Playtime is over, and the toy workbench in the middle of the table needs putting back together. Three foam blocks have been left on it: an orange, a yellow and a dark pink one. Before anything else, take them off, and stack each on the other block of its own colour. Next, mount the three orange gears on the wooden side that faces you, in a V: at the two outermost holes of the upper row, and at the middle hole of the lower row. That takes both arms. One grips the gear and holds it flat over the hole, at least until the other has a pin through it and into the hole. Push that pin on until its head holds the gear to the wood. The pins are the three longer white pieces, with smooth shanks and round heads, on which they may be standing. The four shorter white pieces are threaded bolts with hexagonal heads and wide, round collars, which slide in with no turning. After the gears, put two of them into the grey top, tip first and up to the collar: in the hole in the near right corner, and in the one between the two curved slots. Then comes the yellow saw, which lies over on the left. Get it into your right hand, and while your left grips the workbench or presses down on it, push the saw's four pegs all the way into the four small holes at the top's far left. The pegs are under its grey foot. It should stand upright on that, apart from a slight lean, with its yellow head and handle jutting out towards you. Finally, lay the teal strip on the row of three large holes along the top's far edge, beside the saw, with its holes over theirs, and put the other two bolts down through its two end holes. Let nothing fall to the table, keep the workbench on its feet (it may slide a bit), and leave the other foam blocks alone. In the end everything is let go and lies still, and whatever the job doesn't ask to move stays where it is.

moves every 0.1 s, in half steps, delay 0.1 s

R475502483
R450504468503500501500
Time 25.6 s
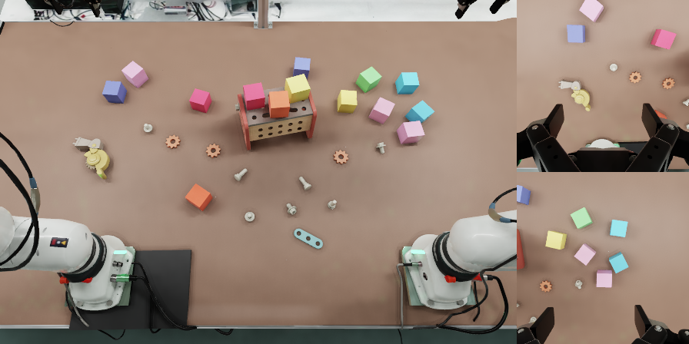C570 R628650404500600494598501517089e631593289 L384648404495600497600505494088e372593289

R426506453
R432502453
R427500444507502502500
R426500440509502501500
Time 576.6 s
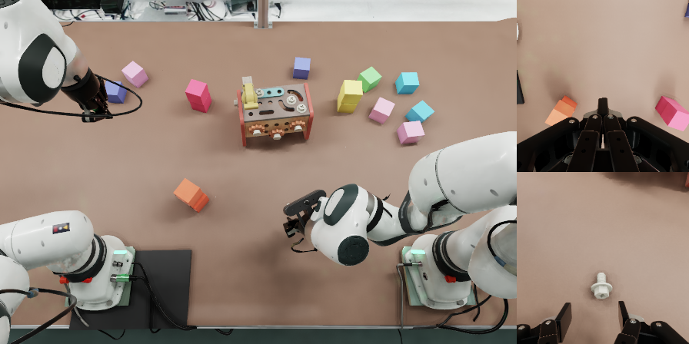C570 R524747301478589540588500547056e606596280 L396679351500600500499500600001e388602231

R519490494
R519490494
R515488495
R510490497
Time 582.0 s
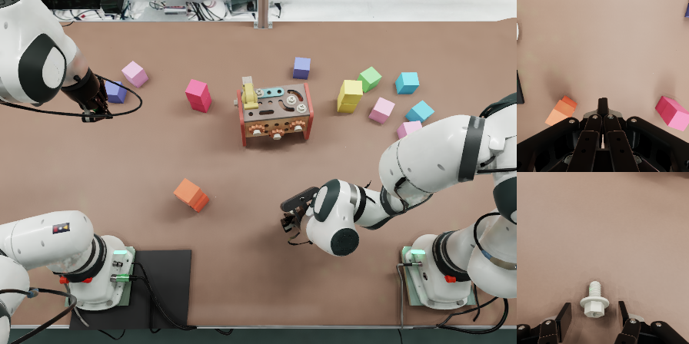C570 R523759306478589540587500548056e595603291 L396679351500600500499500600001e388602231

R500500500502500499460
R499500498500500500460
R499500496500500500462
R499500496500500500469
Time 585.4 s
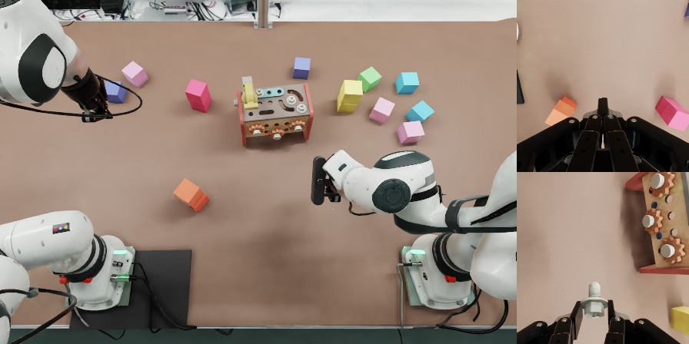C570 R544722329485588545497455589032e635591265 L396679351500600500499500600001e388602231

R488454561511448475490
R488456561510448474490
R488460561508450474490
R486462561508450472490
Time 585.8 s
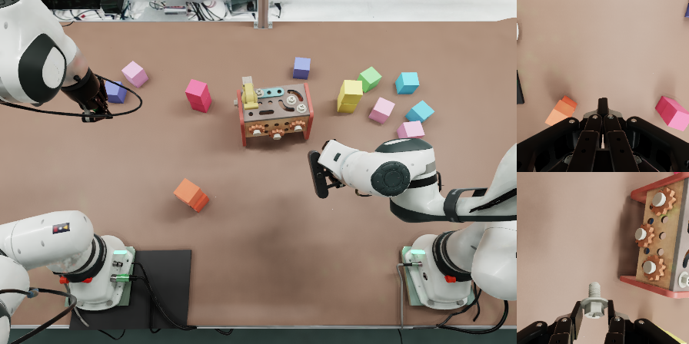C570 R544717337485587546472451583032e636590267 L396679351500600500499500600001e388602231

R484464562506450473490
R482466562506450473490
R483468564506450473490e482500516
R483470564508450472490e478500518
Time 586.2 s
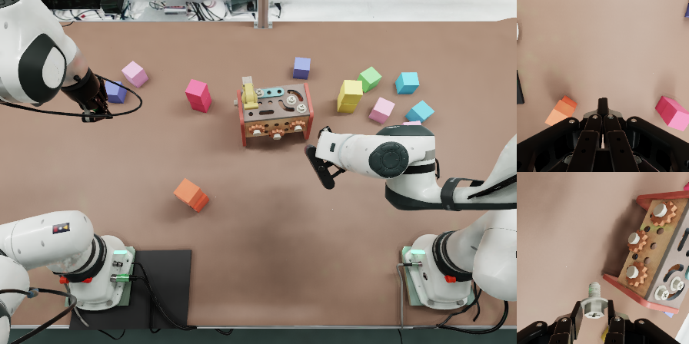C570 R543712347487587547444454569032e636590269 L396679351500600500499500600001e388602231

R482472569508450472490
R482472575507450470490
R475476584507450470490
R466478589505450471490
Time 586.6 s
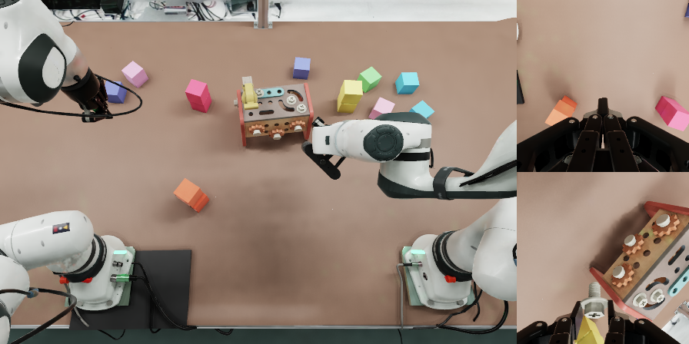C570 R541708354488587548425460552032e634590271 L396679351500600500499500600001e388602231

R452484591506452473490
R442490594506452473490
R450496573504464480490
R446500572504466480490
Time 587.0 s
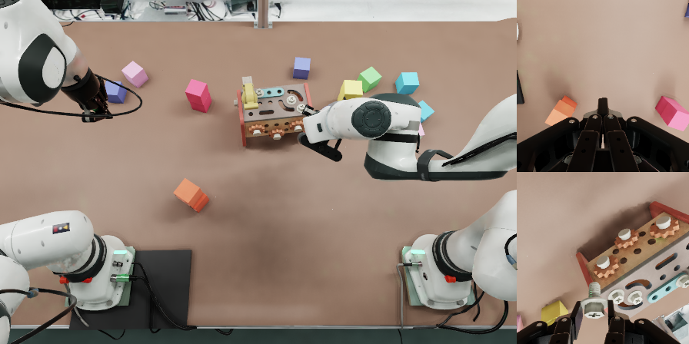C570 R535706367489587549409471530032e626591278 L396679351500600500499500600001e388602231

R441500576504464480490
R445496570503466482490
R442496580504466480490
R439496585505464477490
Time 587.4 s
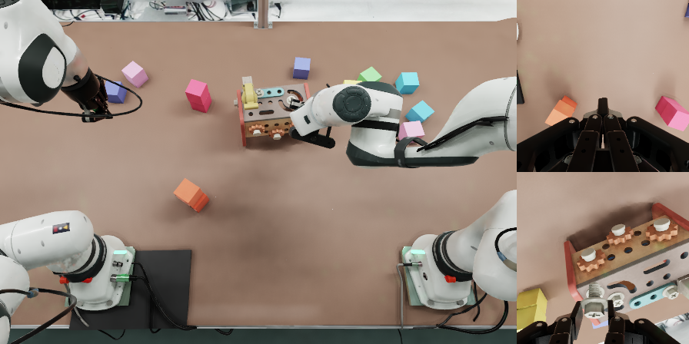C570 R528707375489587549403480515032e617593284 L396679351500600500499500600001e388602231

R446496579504466480490
R443498584504466480490
R442498588504466480490
R450498586505468482490
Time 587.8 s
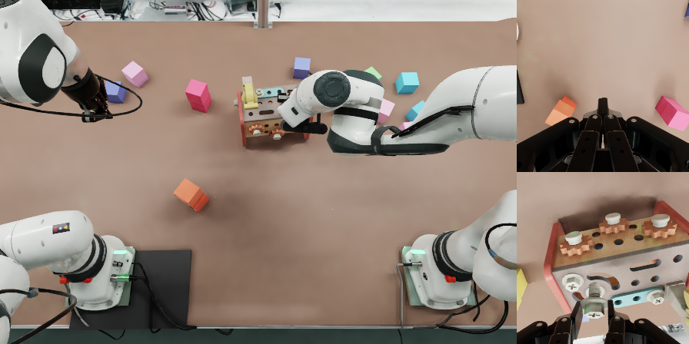C570 R520708384491587549400490498032e609597289 L396679351500600500499500600001e388602231

R456502586505472484490
R465506581505478488490
R473506572503482491490e471530547
R476504562502484493490e478526543
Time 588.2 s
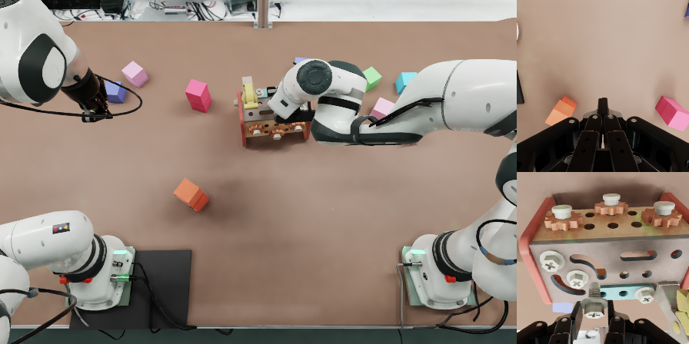C570 R514710393492586550401498487032e602601294 L396679351500600500499500600001e388602231

R484498547501488496490
R491496543501490496490
R495496537501492497490
R495496535501494497490
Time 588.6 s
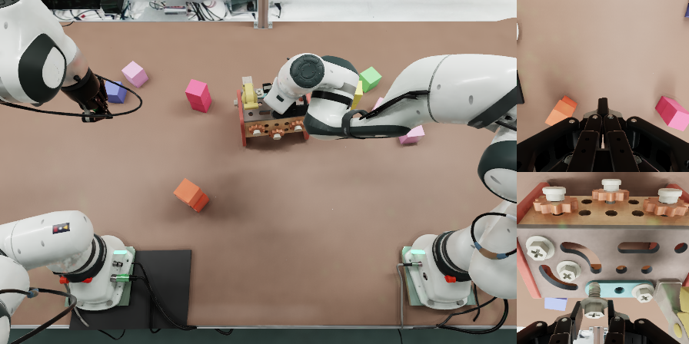C570 R512711397491587549401499484032e600603298 L396679351500600500499500600001e388602231

R497498535501494497490
R497498537501494497490
R498500539501494497490
R497498537500494500490
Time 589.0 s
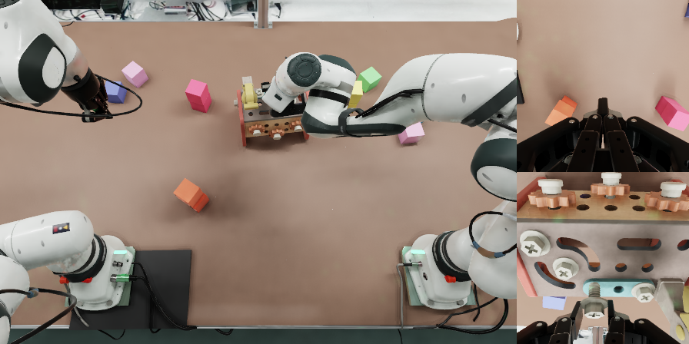C570 R511713399492586550401500484032e598605300 L396679351500600500499500600001e388602231

R500494532500494500490
R500492525500494500490
R499490521500494500490
R498488520500494500490
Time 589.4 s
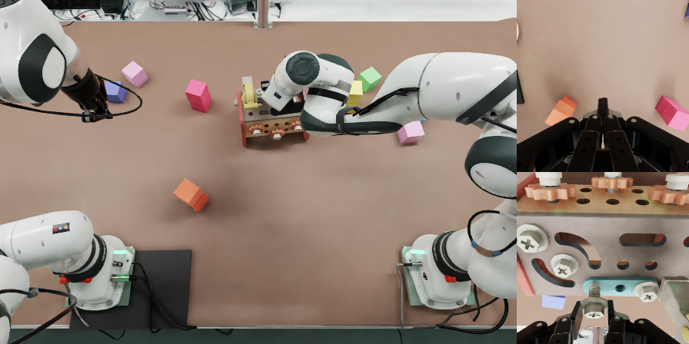C570 R511714401492586550401501484032e597606301 L396679351500600500499500600001e388602231

R500488519500494500490
R501490516
R499494511
R497498505
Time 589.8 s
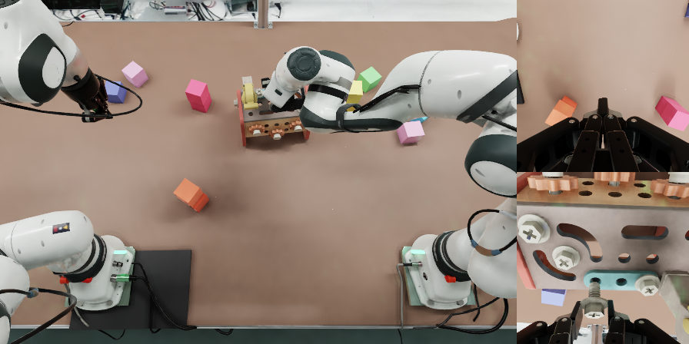C570 R512712403492586550402501482032e598606301 L396679351500600500499500600001e388602231

R496502499
R497502497
hold
hold
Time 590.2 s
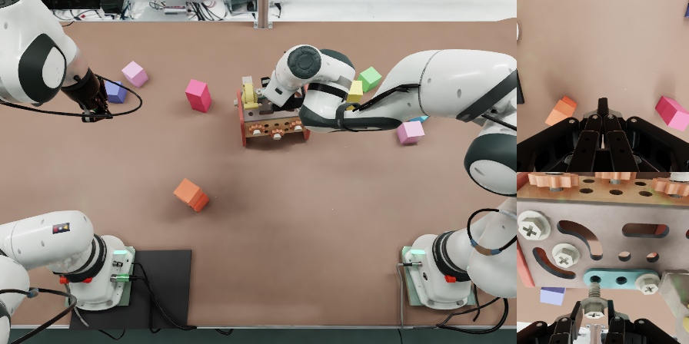C570 R511712403491586549402501481032e598606302 L396679351500600500499500600001e388602231

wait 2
R502502499
R502504499
R503506501
R503508501
R503508501501500502490
R503508501
R505508503
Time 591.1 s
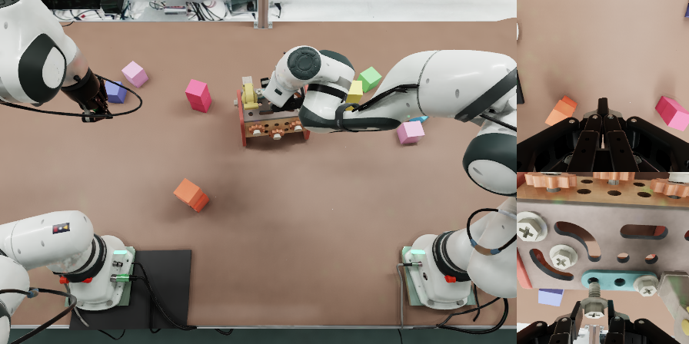C570 R511713403490586549402500481032e597606302 L396679351500600500499500600001e388602231

R507510502
R506508500
R506506500
R506506500
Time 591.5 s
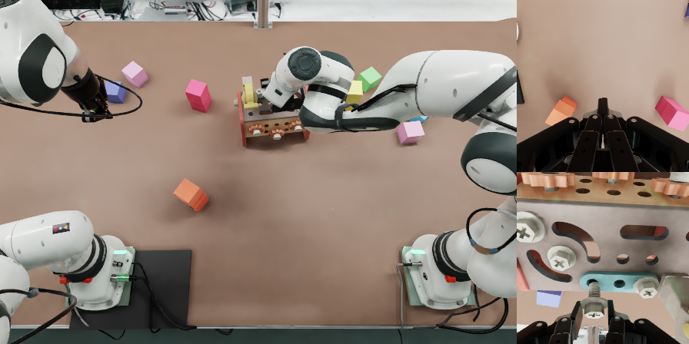C570 R510714403490587549402500480032e597607303 L396679351500600500499500600001e388602231

R506504500
R507504502
R507504502
R506504500
R504504501
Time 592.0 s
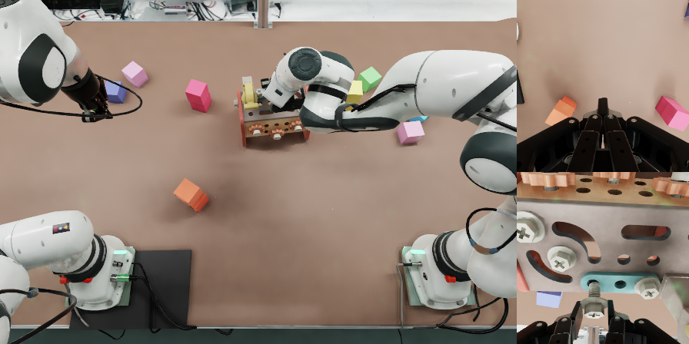C570 R511715404490586549402500481032e597607303 L396679351500600500499500600001e388602231

R504504499
R503504501
hold
hold
